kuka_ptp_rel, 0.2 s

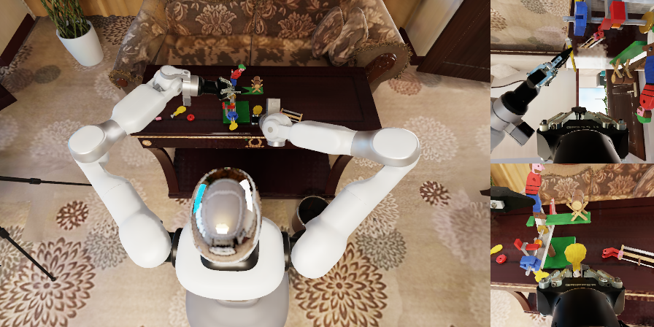R joints 61 51 -96 112 149 -3 45, 595 -68 130, 70 21 -68, 14 -98 -15, 15. L joints -38 -49 73 -72 91 -6 -54, 609 -23 265, 13 -97 -22, 99 14 -2, 0. Camera -162 -37 1054, 49 1 -87, 3 -100 1

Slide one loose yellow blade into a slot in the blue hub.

R: PTP_REL {A1 -3.17, A2 -0.78, A3 4.25, A4 0.99, A5 3.87, A6 6.18, A7 2.97}
R: GRIP(0.0)
